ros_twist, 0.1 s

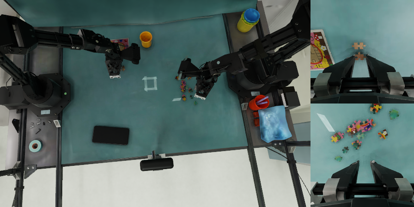R -34 -233 40, 0 0 -100, 91 -42 0, 23. L 106 145 20, 0 0 -100, -100 3 1, 23. Camera -271 -8 861, 21 -1 -98, -10 -100 -1

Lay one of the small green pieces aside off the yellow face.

right_twist: {linear: {x: 0.004, y: 0.092, z: -0.012}, angular: {x: -0.03, y: -0.01, z: -0.03}}
right_gripper: {position: 0.022}
left_twist: {linear: {x: 0.004, y: -0.011, z: 0.004}, angular: {x: -0.13, y: -0.05, z: 0.03}}
left_gripper: {position: 0.020}
